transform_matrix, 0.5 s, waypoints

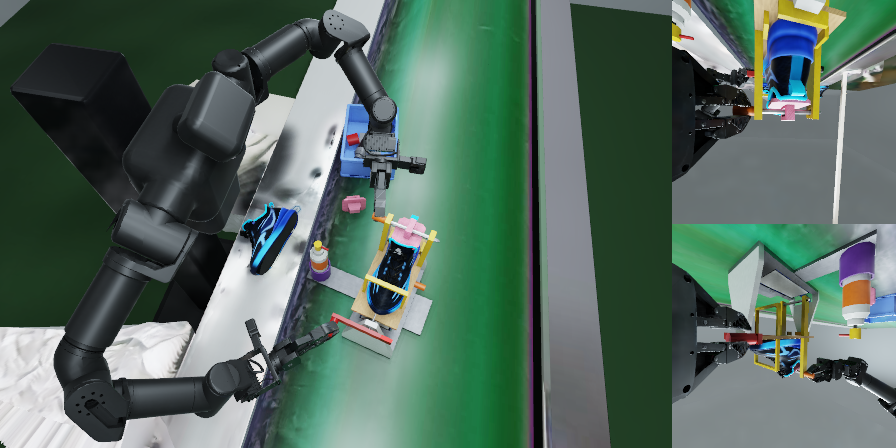R 354 -215 173, 72 69 1, -1 0 100, 20. L 412 55 315, 16 -99 1, 2 1 100, 18. Camera 441 -513 1197, -13 50 -86, 97 24 -1
right matrix: -0.691 -0.012 0.723 0.354 0.723 -0.002 0.691 -0.215 -0.007 1.000 0.011 0.173; gripper: 0.020
left matrix: 0.987 0.016 0.158 0.412 0.158 0.008 -0.987 0.055 -0.017 1.000 0.005 0.315; gripper: 0.018

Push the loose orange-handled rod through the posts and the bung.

right matrix: -0.691 -0.007 0.723 0.354 0.723 0.001 0.691 -0.215 -0.006 1.000 0.005 0.172; gripper: 0.000
left matrix: 0.987 0.011 0.160 0.416 0.160 0.007 -0.987 0.055 -0.012 1.000 0.005 0.315; gripper: 0.038
